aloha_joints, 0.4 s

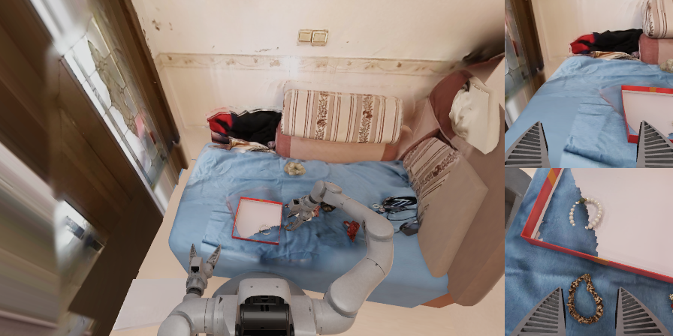R joints 37 -54 -108 -83 30 -12 62, 533 -180 50, -4 37 -93, 99 12 1, 69. L joints 128 -2 -9 -164 -6 17 -6, 335 257 177, 93 0 -38, -1 -100 -1, 119. Camera -119 15 1273, 66 2 -75, 1 -100 -2
[2.242, -0.041, -0.150, -2.861, -0.098, 0.305, -0.099, 0.99, 0.650, -0.936, -1.881, -1.445, 0.522, -0.206, 1.082, 0.57]

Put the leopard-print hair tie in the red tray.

[2.242, -0.041, -0.150, -2.861, -0.098, 0.305, -0.099, 0.99, 0.653, -0.928, -1.914, -1.421, 0.529, -0.166, 1.076, 0.58]
